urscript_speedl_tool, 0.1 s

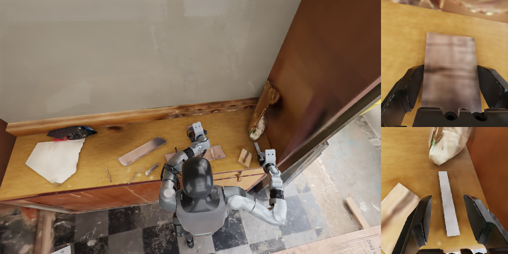R 373 1041 391, -3 53 85, 100 0 4, 41. L 6 1072 548, -26 63 73, 94 -1 34, 68. Camera 1907, -2 88 48, 100 2 0

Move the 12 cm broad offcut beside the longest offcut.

speedl(in_tool([0.000, 0.000, 0.000, 0.00, 0.00, 0.00]), a=5) # right
rq_move(124) # right
speedl(in_tool([-0.042, 0.000, 0.019, 0.00, 0.00, 0.00]), a=5) # left
rq_move(170) # left
